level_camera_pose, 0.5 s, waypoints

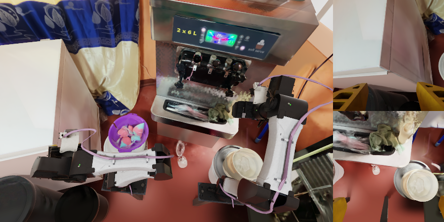R 351 576 359, 6 87 48, 99 -1 -10, 94. L -384 641 231, -58 49 65, 79 53 30, 52. Camera 890, 2 85 53, 100 -2 0
R588644340506587548599499490094 L404660308442549565579553530052

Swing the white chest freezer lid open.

L393663302433527569555580522042
